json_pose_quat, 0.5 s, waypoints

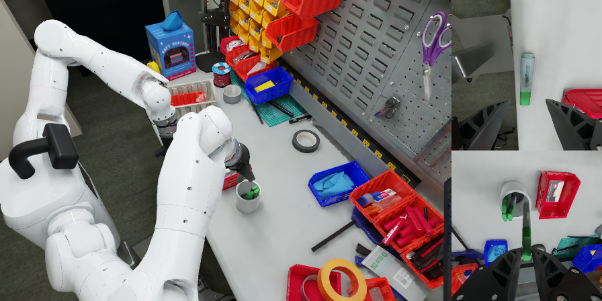R 455 -181 251, 50 13 -86, 7 98 19, 11. L 345 41 80, 0 -26 -97, 99 -11 3, 46. Camera 156 -545 902, 34 53 -78, 83 -56 -1
{"right": {"position": [0.455, -0.181, 0.251], "rotation": [0.253, 0.058, 0.962, 0.084], "gripper": 0.011}, "left": {"position": [0.345, 0.041, 0.080], "rotation": [0.098, 0.739, 0.661, -0.086], "gripper": 0.046}}

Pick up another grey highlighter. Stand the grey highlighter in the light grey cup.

{"right": {"position": [0.455, -0.187, 0.251], "rotation": [0.261, 0.070, 0.962, 0.032], "gripper": 0.000}, "left": {"position": [0.345, 0.040, 0.073], "rotation": [0.056, 0.761, 0.642, -0.069], "gripper": 0.047}}
